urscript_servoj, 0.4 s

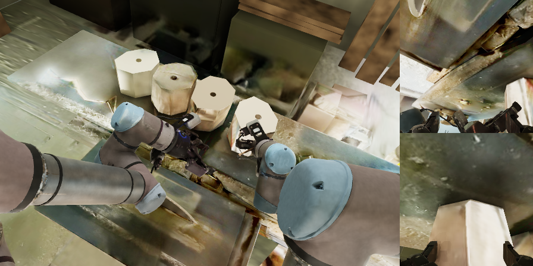R joints 94 -57 118 -195 -85 -4, 668 -152 65, 69 13 -71, -18 98 0, 88. L joints 53 -71 126 -189 -119 15, 481 -9 162, 21 -76 -62, 92 37 -15, 88. Camera 18 -4 868, 62 5 -78, 22 -97 11
servoj([1.6332, -0.9949, 2.0581, -3.4087, -1.4841, -0.0780]) # right
rq_move(0) # right
servoj([0.9206, -1.2461, 2.1968, -3.3066, -2.0705, 0.2703]) # left
rq_move(0) # left

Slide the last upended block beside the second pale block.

servoj([1.6403, -0.9758, 2.0188, -3.3902, -1.4879, -0.0728]) # right
